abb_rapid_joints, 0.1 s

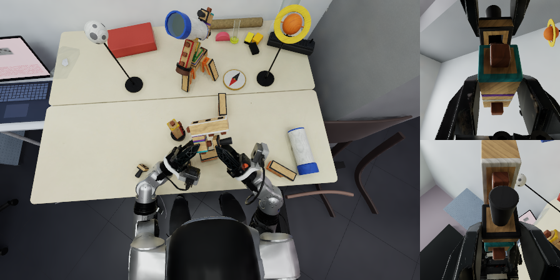R joints -3 0 -13 -43 87 50 4, 249 -30 237, 64 66 40, 64 -17 -75, 31. L joints -14 21 0 -22 82 -39 23, 259 27 232, 42 -75 51, 65 -15 -75, 31. Camera 138 0 703, 27 -1 -96, -5 -100 0
T_ROB_R: MoveAbsJ [-3.4,-0.1,-13.3,-43.2,86.8,49.6,4.3], vmax, fine, tool0;
T_ROB_R: g_MoveTo 31.0;
T_ROB_L: MoveAbsJ [-14.4,20.7,0.2,-21.8,82.1,-39.3,23.2], vmax, fine, tool0;
T_ROB_L: g_MoveTo 31.0;

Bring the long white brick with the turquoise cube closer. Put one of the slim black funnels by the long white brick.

T_ROB_R: MoveAbsJ [-3.0,0.0,-13.5,-43.1,87.3,49.6,4.6], vmax, fine, tool0;
T_ROB_R: g_MoveTo 19.1;
T_ROB_L: MoveAbsJ [-14.6,20.5,-0.1,-21.8,81.6,-39.4,23.2], vmax, fine, tool0;
T_ROB_L: g_MoveTo 19.1;
